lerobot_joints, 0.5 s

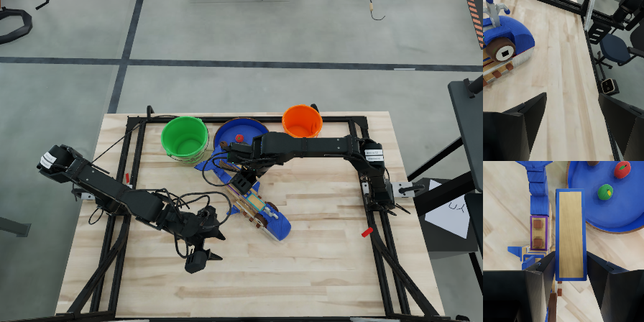R joints -5 119 109 -68 9 36, 71 -16 154, 18 20 -96, 74 -68 0, 31. L joints -24 82 54 -12 -1 -27, -170 83 170, -30 -69 -66, -94 10 33, 59. Camera -297 9 1021, 43 1 -90, -1 -100 -2
{"right_j1.pos": -5.0, "right_j2.pos": 118.8, "right_j3.pos": 109.0, "right_j4.pos": -68.3, "right_j5.pos": 8.6, "right_j6.pos": 35.7, "right_grip.pos": 39, "left_j1.pos": -24.1, "left_j2.pos": 82.4, "left_j3.pos": 53.6, "left_j4.pos": -11.7, "left_j5.pos": -1.3, "left_j6.pos": -26.5, "left_grip.pos": 74}

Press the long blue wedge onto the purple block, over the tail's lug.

{"right_j1.pos": -2.7, "right_j2.pos": 131.2, "right_j3.pos": 127.5, "right_j4.pos": -75.0, "right_j5.pos": 9.3, "right_j6.pos": 39.1, "right_grip.pos": 20, "left_j1.pos": -24.1, "left_j2.pos": 82.4, "left_j3.pos": 53.6, "left_j4.pos": -11.7, "left_j5.pos": -1.3, "left_j6.pos": -26.5, "left_grip.pos": 73}
